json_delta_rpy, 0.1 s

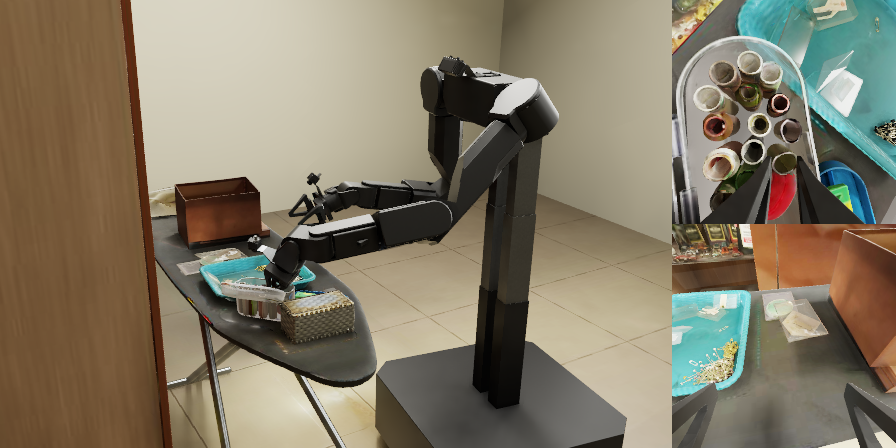R 449 -239 107, 93 -2 -36, -3 -100 -2, 99. L 616 104 61, 24 -46 -86, -69 -70 18, 19. Camera 1033 1686 823, -32 -88 -34, -94 34 0

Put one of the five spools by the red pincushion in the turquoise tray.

{"left": {"position": {"x": -1.1, "y": 0.3, "z": 10.8}, "rotation": {"roll": 0.1, "pitch": -0.9, "yaw": 0.1}, "grip": 0.14}}
